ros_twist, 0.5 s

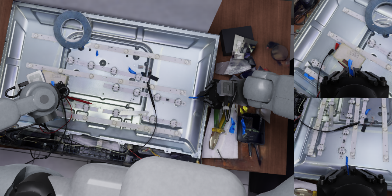R 349 -118 131, 0 43 -90, 99 15 7, 7. L 296 354 143, 30 18 -94, 52 -86 0, 13. Camera 108 13 1361, 17 3 -99, 17 -99 0

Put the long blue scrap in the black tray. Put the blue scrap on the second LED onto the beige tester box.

right_twist: {linear: {x: -0.052, y: -0.131, z: -0.008}, angular: {x: -0.11, y: 0.04, z: -0.04}}
right_gripper: {position: 0.000}
left_twist: {linear: {x: 0.032, y: 0.002, z: -0.045}, angular: {x: 0.02, y: -0.02, z: -0.08}}
left_gripper: {position: 0.007}
